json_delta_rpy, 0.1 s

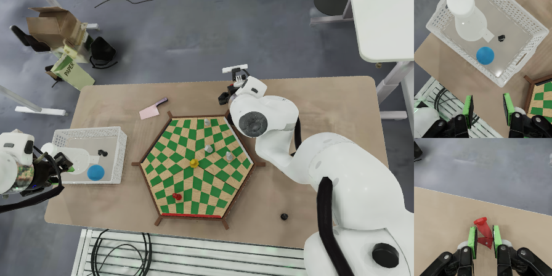R 779 -109 45, 71 23 -67, 30 -95 -2, 22. L 401 352 243, 18 18 -97, 71 -70 0, 43. Camera 296 -200 853, 33 21 -92, 8 -98 -19

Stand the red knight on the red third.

{"right": {"position": {"x": -12.9, "y": 2.9, "z": 18.6}, "rotation": {"roll": 2.9, "pitch": 2.7, "yaw": -5.1}, "grip": 0.00}}
